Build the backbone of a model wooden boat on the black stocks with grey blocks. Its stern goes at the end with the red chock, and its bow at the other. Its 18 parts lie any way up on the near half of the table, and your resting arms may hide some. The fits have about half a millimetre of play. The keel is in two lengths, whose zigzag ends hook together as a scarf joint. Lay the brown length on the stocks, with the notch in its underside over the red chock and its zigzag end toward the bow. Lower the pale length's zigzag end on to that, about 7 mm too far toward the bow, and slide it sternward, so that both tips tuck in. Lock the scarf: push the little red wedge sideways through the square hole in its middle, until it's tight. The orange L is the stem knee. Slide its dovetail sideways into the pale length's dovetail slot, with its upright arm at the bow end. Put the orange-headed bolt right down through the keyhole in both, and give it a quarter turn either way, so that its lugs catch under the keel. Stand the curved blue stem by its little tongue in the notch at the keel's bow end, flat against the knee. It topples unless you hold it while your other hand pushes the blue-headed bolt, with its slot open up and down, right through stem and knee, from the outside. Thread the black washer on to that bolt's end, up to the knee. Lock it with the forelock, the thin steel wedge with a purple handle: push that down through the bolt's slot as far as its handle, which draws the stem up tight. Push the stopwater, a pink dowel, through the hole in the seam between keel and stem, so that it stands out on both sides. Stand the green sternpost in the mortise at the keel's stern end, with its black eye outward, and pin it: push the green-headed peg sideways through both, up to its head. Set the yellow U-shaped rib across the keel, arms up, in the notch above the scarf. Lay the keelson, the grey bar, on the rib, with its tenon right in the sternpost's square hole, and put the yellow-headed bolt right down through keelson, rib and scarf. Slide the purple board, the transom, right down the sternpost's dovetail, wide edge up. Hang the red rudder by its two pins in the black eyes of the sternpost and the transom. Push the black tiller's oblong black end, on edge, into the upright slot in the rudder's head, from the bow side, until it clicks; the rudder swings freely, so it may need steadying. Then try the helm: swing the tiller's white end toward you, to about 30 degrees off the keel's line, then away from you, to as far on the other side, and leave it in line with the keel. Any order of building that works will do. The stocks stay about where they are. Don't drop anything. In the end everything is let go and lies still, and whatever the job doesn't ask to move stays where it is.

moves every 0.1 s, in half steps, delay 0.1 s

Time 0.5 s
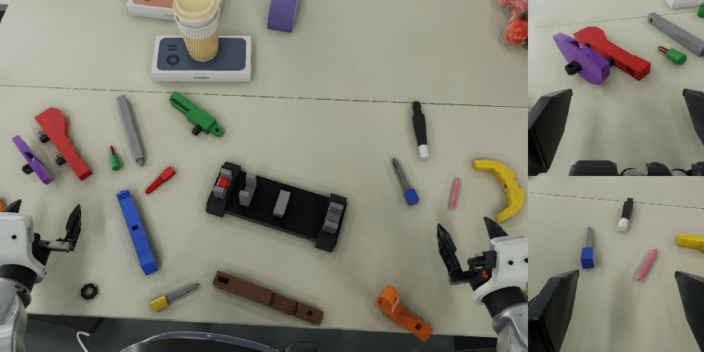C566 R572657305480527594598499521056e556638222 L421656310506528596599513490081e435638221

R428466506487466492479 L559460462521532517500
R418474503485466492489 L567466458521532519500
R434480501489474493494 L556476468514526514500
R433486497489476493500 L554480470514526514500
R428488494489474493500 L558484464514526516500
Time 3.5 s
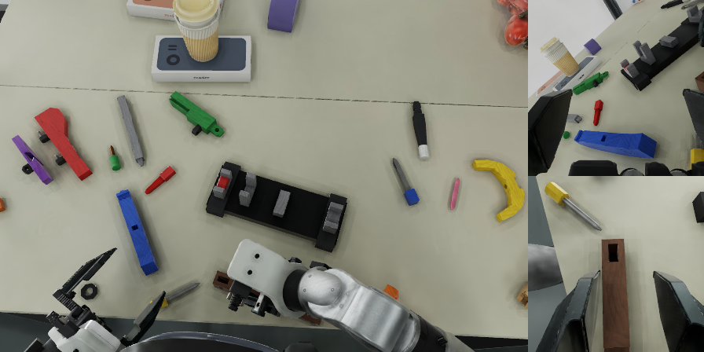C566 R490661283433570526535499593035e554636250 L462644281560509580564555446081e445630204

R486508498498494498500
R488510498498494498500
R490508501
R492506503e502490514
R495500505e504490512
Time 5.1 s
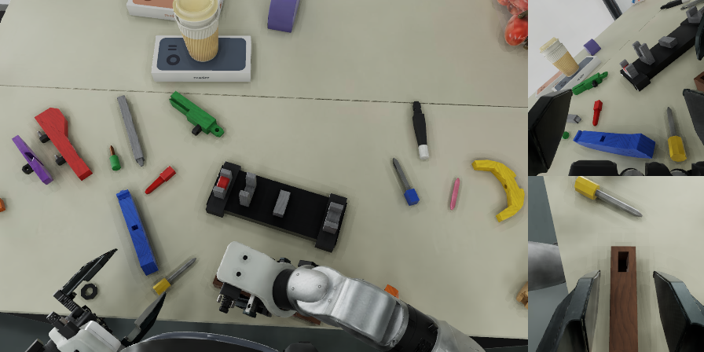C566 R488663282433571523532500595035e553635253 L462644281560509580564555446081e445630204

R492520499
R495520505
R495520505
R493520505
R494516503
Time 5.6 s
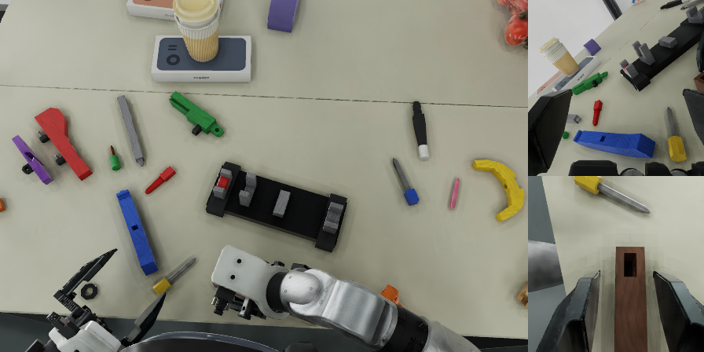C566 R486668282433571522532500595035e552636252 L462644281560509580564555446081e445630204

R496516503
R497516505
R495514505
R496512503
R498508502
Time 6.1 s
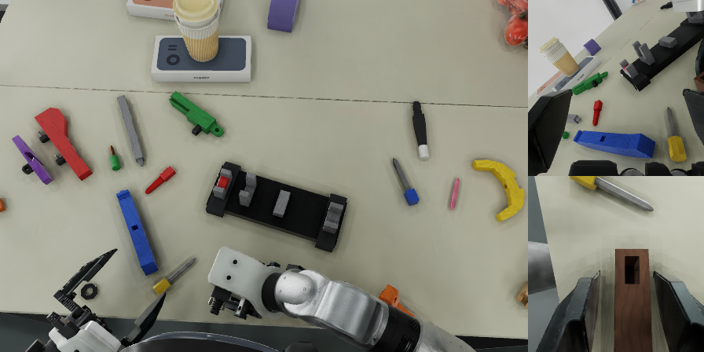C566 R484670282434571522532500595035e552636252 L462644281560509580564555446081e445630204

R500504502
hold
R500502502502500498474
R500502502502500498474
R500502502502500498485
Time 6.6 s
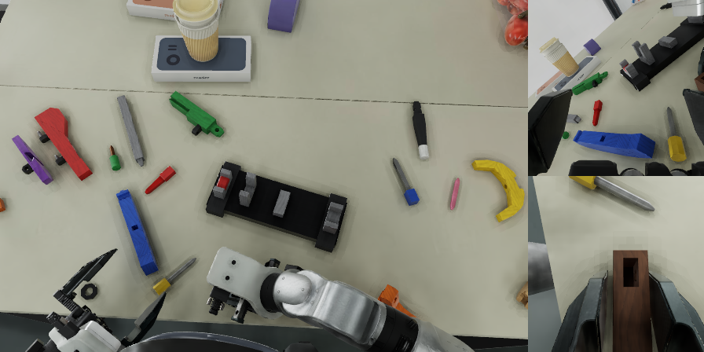C566 R484671282434571522532500595020e551636252 L462644281560509580564555446081e445630204

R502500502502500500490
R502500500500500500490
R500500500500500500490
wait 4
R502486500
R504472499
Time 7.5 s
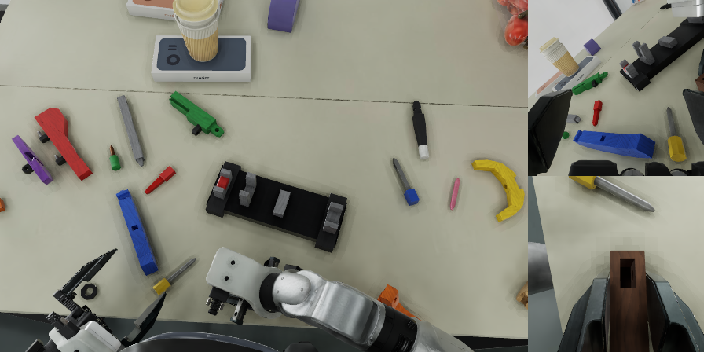C566 R484671282434572523532499595020e551636253 L462644281560509580564555446081e445630204

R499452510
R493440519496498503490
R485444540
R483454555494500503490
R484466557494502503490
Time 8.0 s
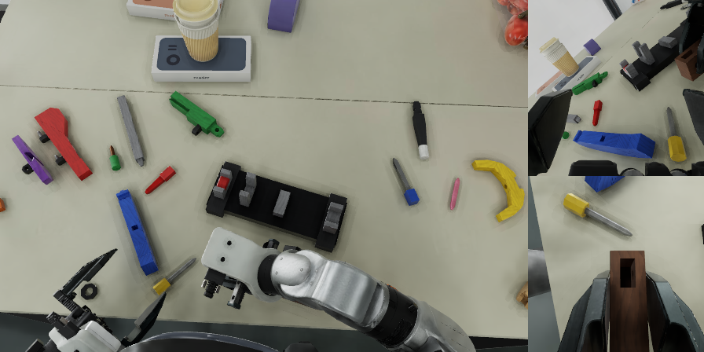C566 R483660289434572523531499595020e547633260 L462644281560509580564555446081e445630204

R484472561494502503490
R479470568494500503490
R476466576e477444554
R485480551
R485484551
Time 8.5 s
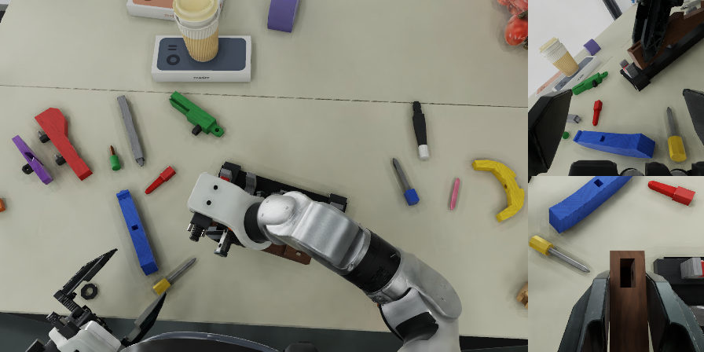C566 R479654303435572522532500595020e542625270 L462644281560509580564555446081e445630204

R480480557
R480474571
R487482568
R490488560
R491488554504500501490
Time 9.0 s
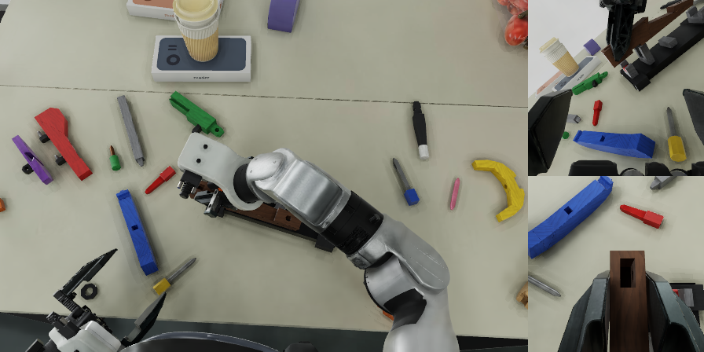C566 R476652314434572519531503595020e537618276 L462644281560509580564555446081e445630204

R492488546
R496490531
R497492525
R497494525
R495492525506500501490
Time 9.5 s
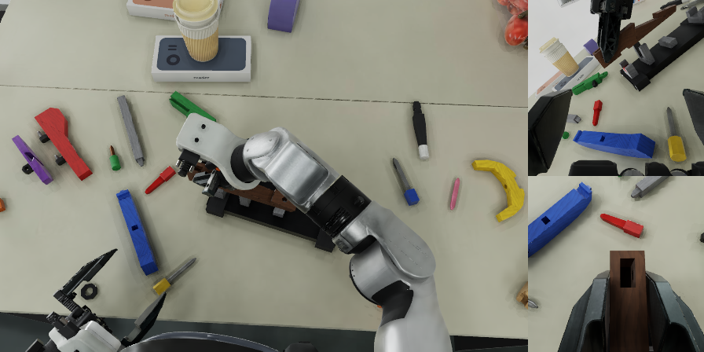C566 R475653320434572520531503595020e533615278 L462644281560509580564555446081e445630204

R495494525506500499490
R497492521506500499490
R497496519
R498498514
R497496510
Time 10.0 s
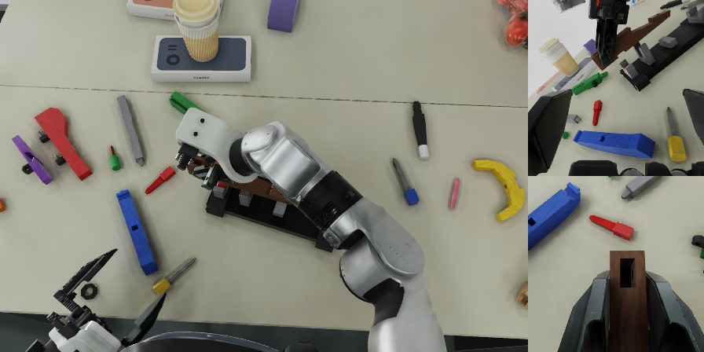C566 R474654323434572521532502595020e530614278 L462644281560509580564555446081e445630204

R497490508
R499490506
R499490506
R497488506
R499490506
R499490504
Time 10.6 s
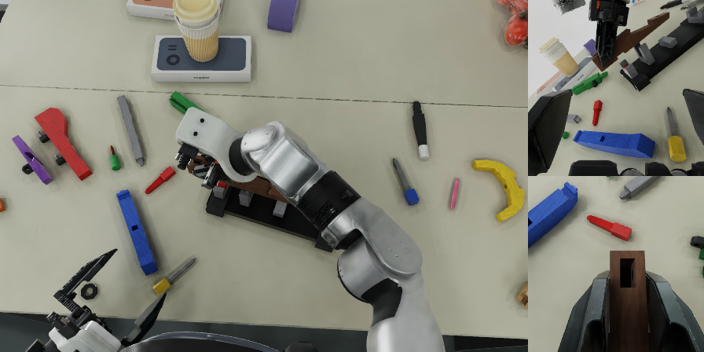C566 R474654323434572521532501595020e530614278 L462644281560509580564555446081e445630204

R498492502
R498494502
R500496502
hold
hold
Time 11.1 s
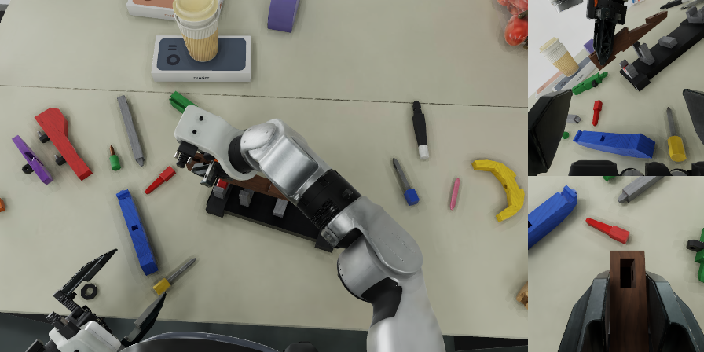C566 R474653324434572522531500595020e530614278 L462644281560509580564555446081e445630204

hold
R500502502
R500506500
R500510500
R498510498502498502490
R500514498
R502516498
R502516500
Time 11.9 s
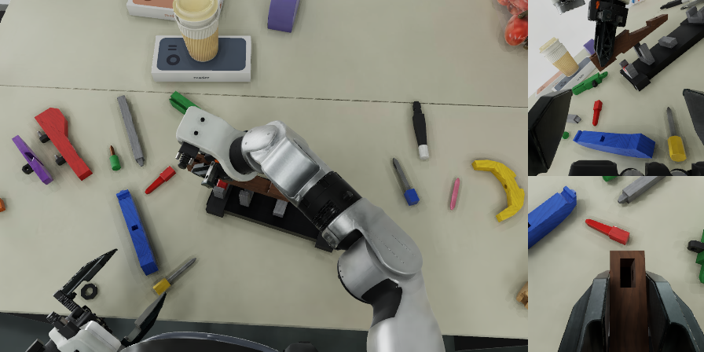C566 R474654324433571522531500595020e530614278 L462644281560509580564555446081e445630204

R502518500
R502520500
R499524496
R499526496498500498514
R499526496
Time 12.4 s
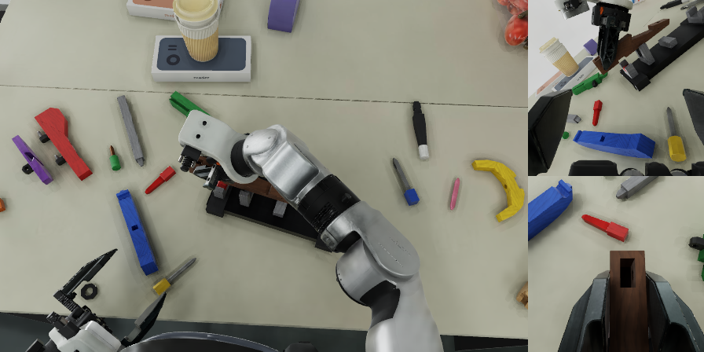C566 R474657324433571522531500595022e529616277 L462644281560509580564555446081e445630204

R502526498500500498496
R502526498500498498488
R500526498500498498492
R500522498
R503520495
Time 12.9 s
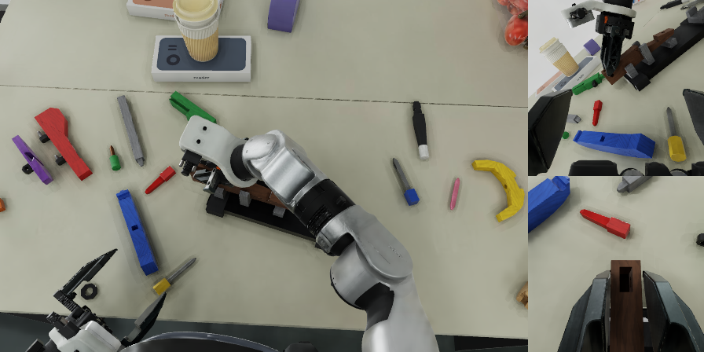C566 R473660324432570522531500595020e528617277 L462644281560509580564555446081e445630204

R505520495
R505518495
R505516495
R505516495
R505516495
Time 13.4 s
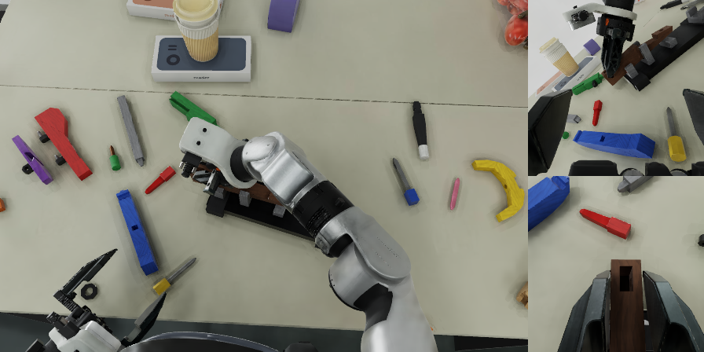C566 R473661324432570522530499595020e528617277 L462644281560509580564555446081e445630204

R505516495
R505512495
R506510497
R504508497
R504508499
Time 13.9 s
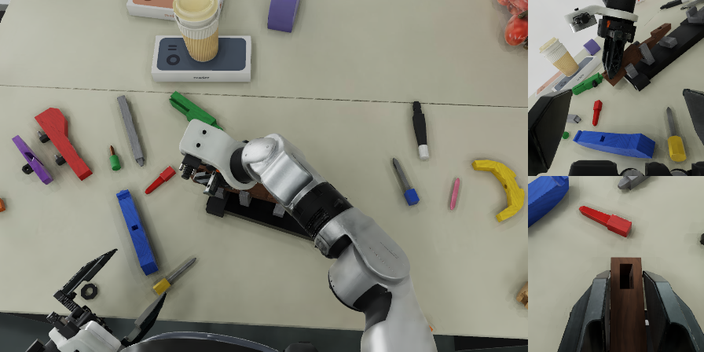C566 R474662324433570523530499595020e528618277 L462644281560509580564555446081e445630204

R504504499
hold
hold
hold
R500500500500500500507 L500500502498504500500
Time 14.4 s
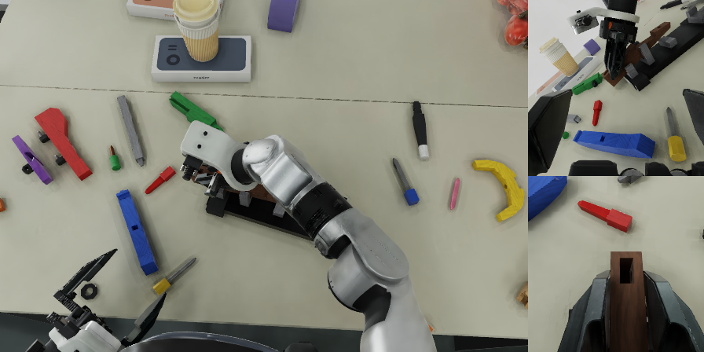C566 R474663324433571522531499595020e527618277 L462644281560509580564555446081e445630204

R500500500500500500507 L503498504494506503500
R496494503 L507496509488510504500
R494492503 L512492514484512504500
R496482501 L519488522478516505500
R500472500 L524486529475520506500
